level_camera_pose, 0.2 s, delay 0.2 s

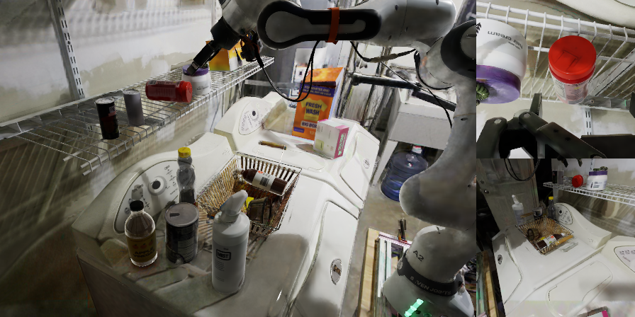R -119 212 846, -66 73 16, -22 2 -98, 88. Camera 634, 3 52 85, 100 -5 0
R470553462434573516478502402088

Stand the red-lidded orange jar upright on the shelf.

R472555463431572514481501402087
